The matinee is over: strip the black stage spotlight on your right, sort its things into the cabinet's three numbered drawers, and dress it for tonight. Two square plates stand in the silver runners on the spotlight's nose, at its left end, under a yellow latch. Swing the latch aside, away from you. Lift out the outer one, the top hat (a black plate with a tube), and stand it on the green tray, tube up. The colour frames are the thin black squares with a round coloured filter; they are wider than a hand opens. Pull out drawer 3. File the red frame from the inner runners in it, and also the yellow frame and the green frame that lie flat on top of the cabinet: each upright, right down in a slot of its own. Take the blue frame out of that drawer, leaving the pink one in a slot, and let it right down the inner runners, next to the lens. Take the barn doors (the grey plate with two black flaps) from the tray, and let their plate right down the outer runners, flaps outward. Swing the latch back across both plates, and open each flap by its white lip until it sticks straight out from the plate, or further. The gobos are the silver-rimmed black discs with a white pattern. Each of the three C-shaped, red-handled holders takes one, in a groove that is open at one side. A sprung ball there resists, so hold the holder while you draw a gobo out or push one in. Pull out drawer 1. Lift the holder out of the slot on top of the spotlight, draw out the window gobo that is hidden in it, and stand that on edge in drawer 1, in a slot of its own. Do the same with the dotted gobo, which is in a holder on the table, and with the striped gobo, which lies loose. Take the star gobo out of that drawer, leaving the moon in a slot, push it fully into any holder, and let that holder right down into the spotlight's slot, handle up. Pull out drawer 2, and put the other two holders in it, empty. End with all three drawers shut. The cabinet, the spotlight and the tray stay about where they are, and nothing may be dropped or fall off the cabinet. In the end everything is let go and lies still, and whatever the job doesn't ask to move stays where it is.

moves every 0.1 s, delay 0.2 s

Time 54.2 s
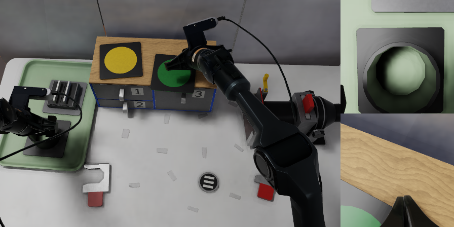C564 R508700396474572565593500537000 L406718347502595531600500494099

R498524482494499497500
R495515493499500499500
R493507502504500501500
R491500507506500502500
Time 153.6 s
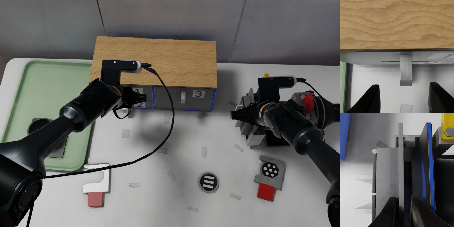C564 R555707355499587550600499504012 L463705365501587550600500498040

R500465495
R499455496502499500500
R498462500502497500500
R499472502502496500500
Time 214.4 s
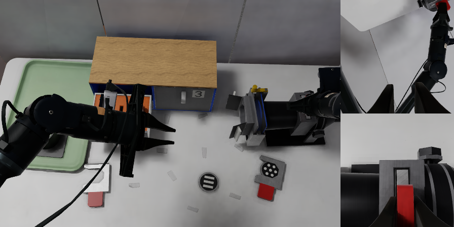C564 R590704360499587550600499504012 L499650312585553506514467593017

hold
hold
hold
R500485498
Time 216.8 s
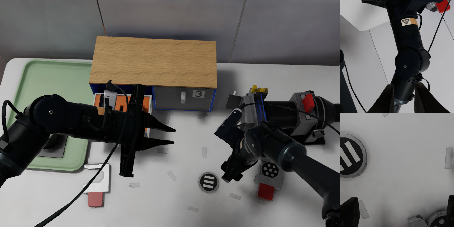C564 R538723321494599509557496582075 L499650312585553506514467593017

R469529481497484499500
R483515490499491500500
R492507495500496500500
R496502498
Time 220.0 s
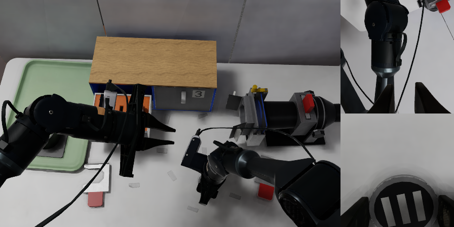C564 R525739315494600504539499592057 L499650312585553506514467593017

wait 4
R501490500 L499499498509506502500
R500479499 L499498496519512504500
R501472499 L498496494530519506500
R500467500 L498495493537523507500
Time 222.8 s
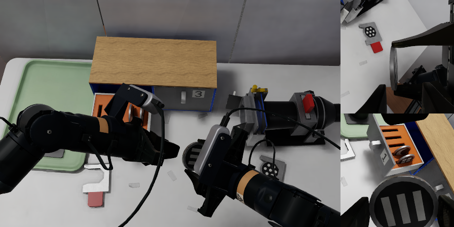C564 R509658306444560558541460582057 L500645305579561511555439443029

R501487501502500504490 L503506501
R500491500 L502504500
R500496500
hold
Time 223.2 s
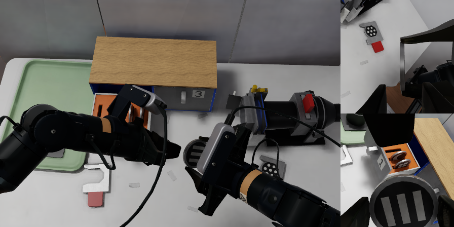C564 R509654306442556559543460581057 L501646305578562510555440442029

hold
hold
hold
L506504500
L513508500499499499500
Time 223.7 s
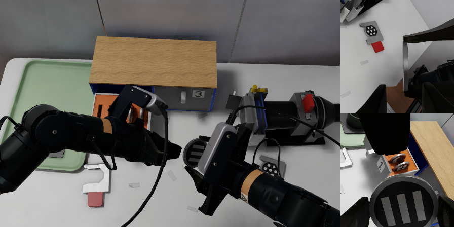C564 R509654306442556559543460581057 L501646305578562510555440442029

L520513502
L523516503498499498500
L519514503
L515510502
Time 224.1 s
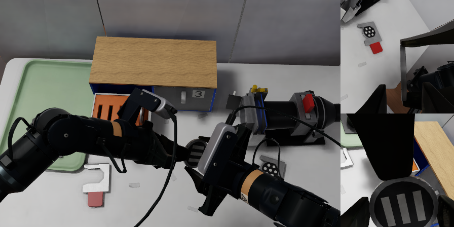C564 R509654306441556559543460581057 L506650305578561510555440442029

L509503501
L505499500
L502498499
L501497499
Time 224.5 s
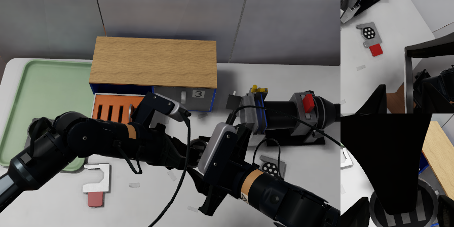C564 R509654306442556559543460581057 L510654306578561510555440442029

L501498499
L501498499
L501498499
hold
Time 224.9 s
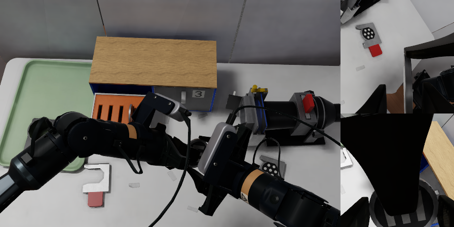C564 R509654306442556559543460581057 L510653306579561510555439443029

L500499500500499499470
L500499500500500499470
L500499500500500499484
hold
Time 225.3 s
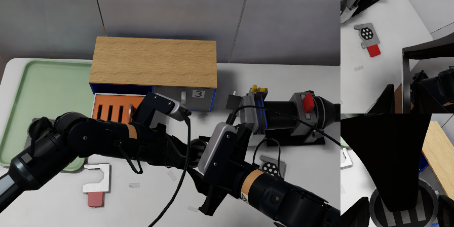C564 R509654306442556559543460581057 L510653305579560510554438443004

hold
hold
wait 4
R500500500500500500515
R500500500500500500515
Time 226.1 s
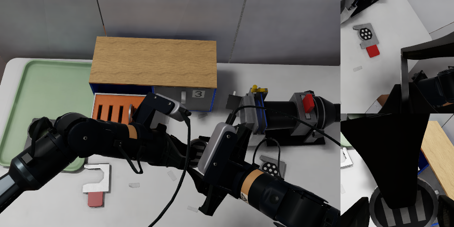C564 R509654306442556559543460581057 L510653305579560510554438443004

R500500500500500500513
hold
hold
hold
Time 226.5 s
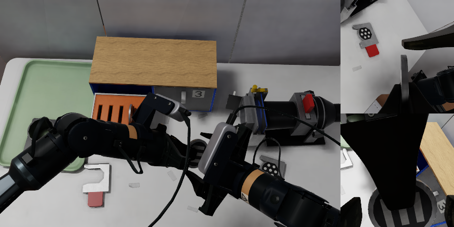C564 R509654306441555559543460581071 L510653305579560509554438443004

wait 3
R505497495 L492495499
R509493491 L485490498
R513495490498501499500 L477484497
R515497491497503499500 L472481495
R521518497490510499500 L471479495
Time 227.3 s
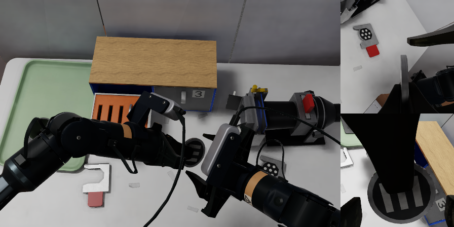C564 R511652304442556559543460581071 L506651305580560510554438444004

R527536502483517500500 L472477495
R535557506477525499500 L478485498500500502496
R541570507473530498500 L483492501500499503496
R543574506472533499495 L482511516499494509496
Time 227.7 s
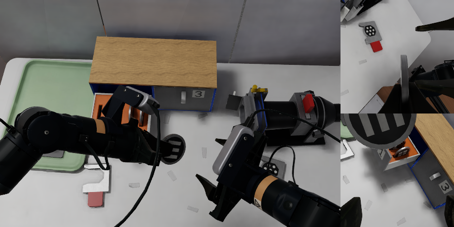C564 R519660304450563559555471578071 L497644304579560510555438444004

R544574505472534499495 L478527531498489515496
R543575504473535498495 L473542544497484521496
R543575503474536498500 L470551552496482524496
R542575502475537498500 L467555555496481524496
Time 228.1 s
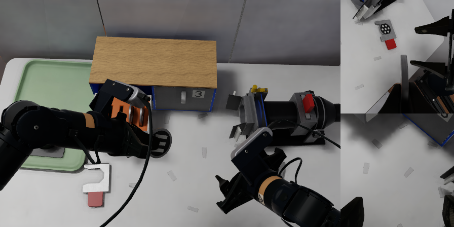C564 R534682307472580553582492557066 L491650311570570517567445449004

R542573500477537499500 L466554556497481524496
R543572499478537499500 L466553557498480523496
R543571498479537499500 L466551558499480523496
R542569497481537499494 L465551557500480522496
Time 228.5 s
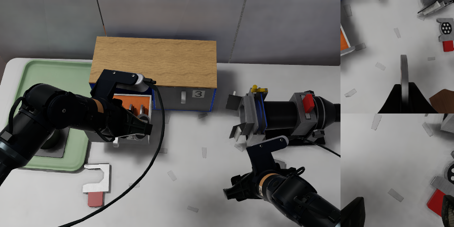C564 R548706308493593537598500520065 L480668328544587524588465467004

R542568496482537500494 L465551557501481522496
R533553495486529500500 L467550553501482520496
R525540494490521500500 L469549550502483518496
R513522494494512500500 L477546536503488512496
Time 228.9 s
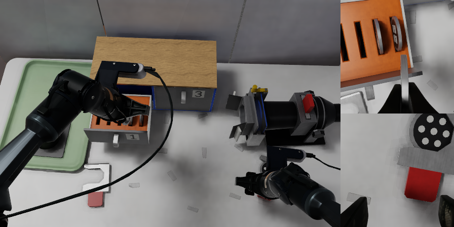C564 R561727308504598518598500479060 L470686345516594529598488486004

R507512493496506500500 L485543525503493508496
R504507493497502499500 L493533514502497504496
R503506493497500499500 L496526507
R503505492497500499500 L497516504
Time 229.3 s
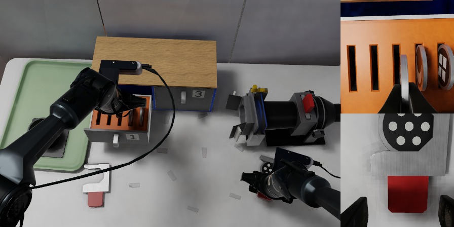C564 R564731308505599515595500469060 L464700354503595532600499496004

R503505492497500499500 L497509503
R503504493 L497506502
R502503496 L497506501
R501501498 L497506501
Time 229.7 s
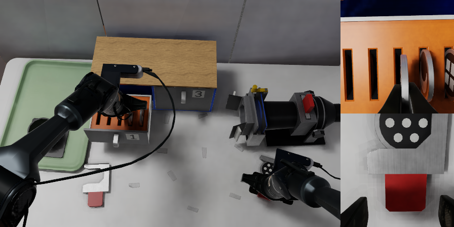C564 R564732307505599513595499469060 L464702354503594533600499496004

L498505501
L498503501
hold
hold
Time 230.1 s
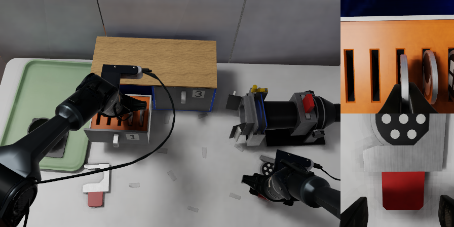C564 R564732306505599512595499469060 L463704354501595533600500497004

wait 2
L500503500
L500506500
L500506500
L500507501
L500507501
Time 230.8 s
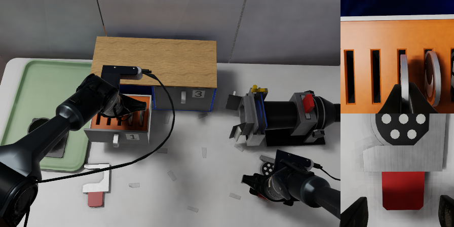C564 R564732306505599512595499469060 L463705354501595533600500497004

L500508501
L500509500
L500509500
L500509501
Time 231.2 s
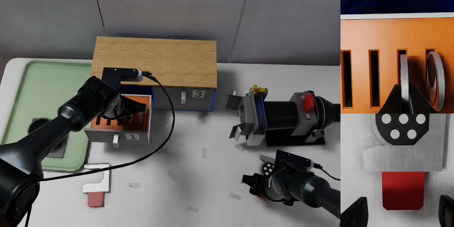C564 R564732306505599512595499469060 L463708354501595533600500497004

L500508501
L500509501
L500509500
L500506500
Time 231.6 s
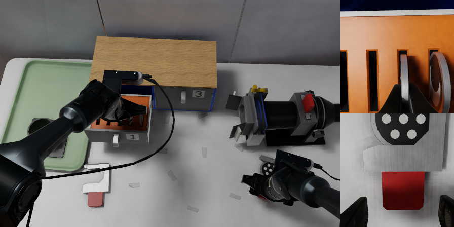C564 R564732306505599512595499469060 L463711355501595533600500497004

L500503500
L500502499
L500502499
hold
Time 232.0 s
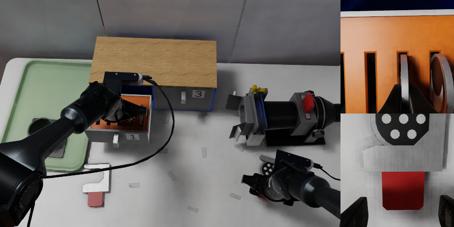C564 R564732306505599512595499469060 L463712355501594533600500497004

L500501499
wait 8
R501505500 L500501499500500500514
R501509501 L499501499500500500512
R501514501 L499501499500500500508
R502517501
R502514503 L500485499
